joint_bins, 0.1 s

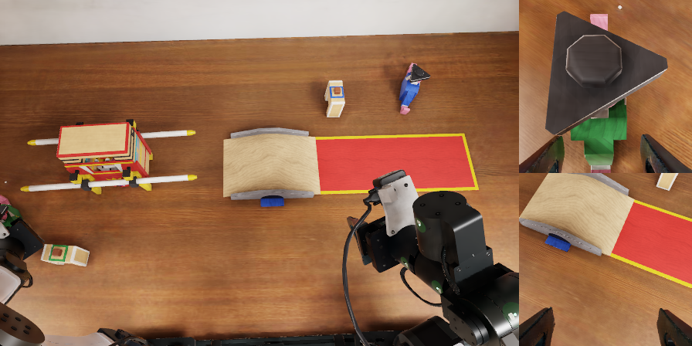R joints 23 41 42 -48 0 0, 215 -158 207, 62 26 -74, 38 -92 -1, 65. L joints 54 95 33 16 13 14, 245 530 36, 56 40 -73, 59 -81 1, 49. Camera 66 30 793, 36 -1 -93, -3 -100 0

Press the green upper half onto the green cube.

128 128 128 128 128 128 179 128 131 130 129 128 128 137
